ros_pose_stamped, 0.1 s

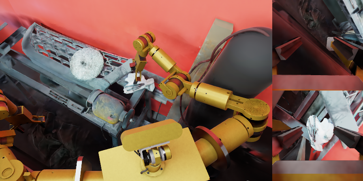R 586 -112 102, 8 21 -97, 99 -12 6, 91. L 351 489 189, 2 0 -100, 0 -100 0, 91. Camera -170 87 1255, 49 -14 -86, -27 -96 0
right_pose: {position: {x: 0.5857, y: -0.1119, z: 0.1024}, orientation: {x: -0.740, y: -0.662, z: -0.102, w: 0.052}}
right_gripper: {position: 0.0910}
left_pose: {position: {x: 0.3514, y: 0.4891, z: 0.1891}, orientation: {x: 1.000, y: -0.001, z: 0.010, w: 0.000}}
left_gripper: {position: 0.0910}

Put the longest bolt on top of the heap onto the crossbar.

right_pose: {position: {x: 0.5809, y: -0.0927, z: 0.0653}, orientation: {x: -0.737, y: -0.666, z: -0.107, w: 0.042}}
